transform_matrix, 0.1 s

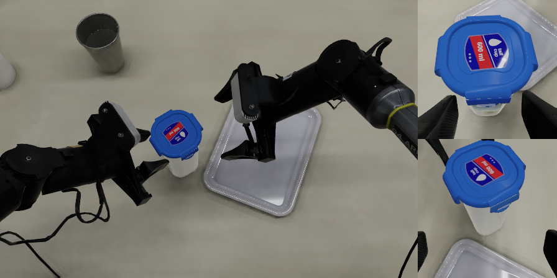R 294 -30 184, -10 69 -71, 99 12 -2, 99. L 253 97 164, 41 -60 -69, -82 -57 1, 54. Camera 46 -7 782, 35 1 -94, 3 -100 0
right matrix: -0.072 0.993 -0.097 0.294 0.710 0.120 0.694 -0.030 0.701 -0.019 -0.713 0.184; gripper: 0.099
left matrix: 0.402 -0.818 0.411 0.253 -0.561 -0.575 -0.596 0.097 0.724 0.009 -0.690 0.164; gripper: 0.054

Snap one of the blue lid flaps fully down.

right matrix: -0.075 0.992 -0.098 0.294 0.710 0.122 0.694 -0.030 0.701 -0.017 -0.713 0.184
left matrix: 0.403 -0.819 0.409 0.255 -0.565 -0.574 -0.592 0.098 0.720 0.008 -0.694 0.161
